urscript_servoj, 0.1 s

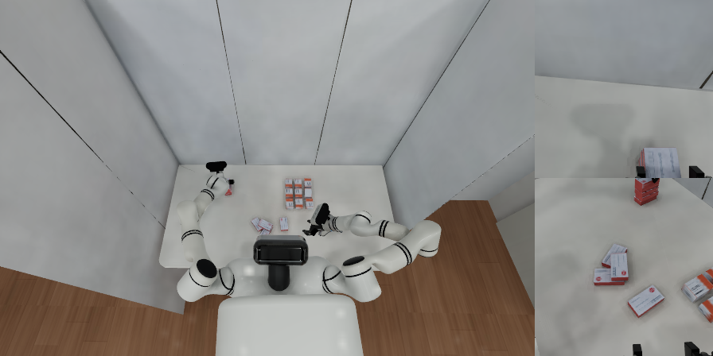R joints 29 55 -142 -118 -107 -33 173, 290 -149 158, 26 48 -84, 88 -47 0, 49. L joints -60 -91 141 39 116 41 -218, 570 259 90, 50 4 -86, 8 -100 0, 49. Camera -159 16 1396, 50 2 -87, -1 -100 -2
servoj([0.5144, 0.9593, -2.4788, -2.0572, -1.8752, -0.5815, 3.0226]) # right
rq_move(46) # right
servoj([-1.0463, -1.5943, 2.4573, 0.6882, 2.0265, 0.7198, -3.8118]) # left
rq_move(43) # left

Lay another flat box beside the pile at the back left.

rq_move(41) # right
servoj([-1.0689, -1.5601, 2.4850, 0.8326, 2.1105, 0.8285, -4.0544]) # left
rq_move(39) # left
